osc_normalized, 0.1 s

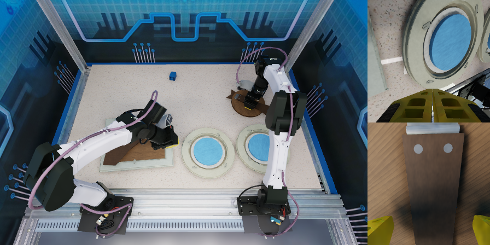R 482 -336 33, 2 1 -100, 84 -54 1, 74. L 213 39 119, 3 -60 -80, 8 -79 61, 0. Camera -108 4 844, 50 0 -87, 0 -100 0

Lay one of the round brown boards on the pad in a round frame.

[0.000, 0.000, 0.000, 0.000, 0.000, 0.000, -0.60, 0.000, 0.000, 0.000, 0.000, 0.000, 0.000, 1.00]
